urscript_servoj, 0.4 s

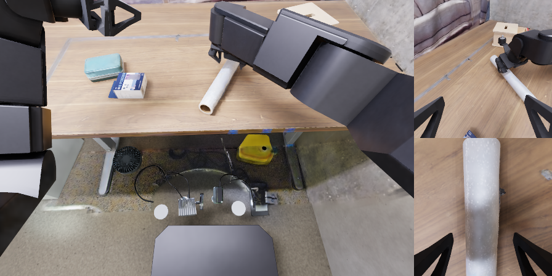R joints -67 -3 69 -41 -67 -66 64, 736 -50 49, 26 -12 -96, -41 -91 0, 75. L joints 40 -27 -5 85 61 -39 -66, 664 206 253, 59 -72 -37, -77 -64 0, 99. Torso joints 44. Base. Camera 218 28 454, 50 0 -87, 0 -100 -1
servoj([-1.1694, -0.0585, 1.2100, -0.7207, -1.1723, -1.1452, 1.1210]) # right
rq_move(64) # right
servoj([0.7015, -0.4791, -0.0814, 1.4765, 1.0583, -0.6789, -1.1603]) # left
rq_move(2) # left
set_torso([0.044])
set_base([0.000, 0.000, 0.0000])

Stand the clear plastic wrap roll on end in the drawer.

servoj([-1.1542, -0.0726, 1.1924, -0.6818, -1.1758, -1.1151, 1.0873]) # right
